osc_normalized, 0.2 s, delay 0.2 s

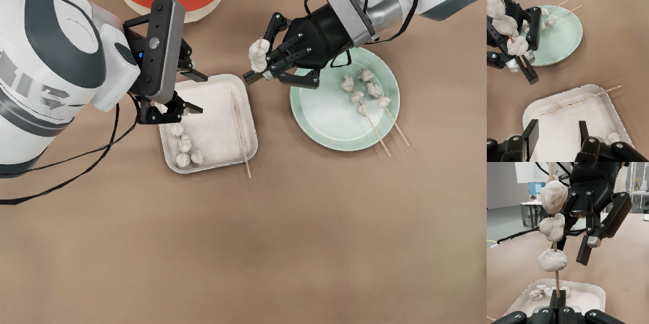R 276 -54 96, -47 86 -21, 88 47 -1, 2. L 243 30 111, -5 -61 -79, -99 12 -3, 44. Camera 1 -1 858, 19 -5 -98, 0 -100 5

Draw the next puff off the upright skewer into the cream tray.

[0.000, 0.000, 0.000, 0.000, 0.000, 0.000, 1.00, 0.036, -0.159, 0.092, -0.039, 0.009, 0.024, 0.01]
